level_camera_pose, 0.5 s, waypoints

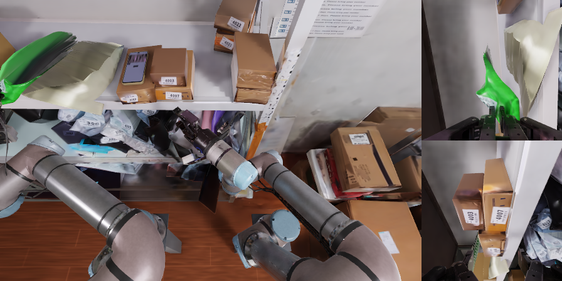R -100 604 434, -72 1 70, 0 100 -1, 70. L -584 476 410, -19 15 97, -10 98 -17, 9. Camera 1186, 2 87 50, 100 -2 0
R475651358428501570500600499070 L354619353481515597490598483009

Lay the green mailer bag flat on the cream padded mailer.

L343644367511506599496600495000
